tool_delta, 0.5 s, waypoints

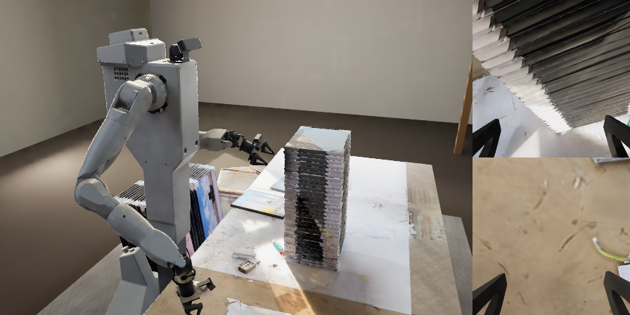R -167 1088 1283, 15 99 4, 35 -2 -94, 86. L 166 723 1969, 87 38 -31, -44 34 -83, 90. Camera 1142, 0 34 94, 100 0 0

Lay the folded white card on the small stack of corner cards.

R485576505505492474501 L500500500500500500499
